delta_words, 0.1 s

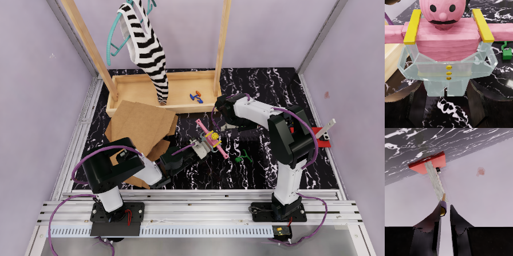R 295 738 459, 70 67 25, -1 -34 94, 14. L 46 755 371, 78 9 62, 57 30 -76, 54. Camera 853, -1 86 51, 100 2 0

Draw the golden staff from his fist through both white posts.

R right 8 up 9 near 7 tipnear 1 tipright 3 close 14 L close 40
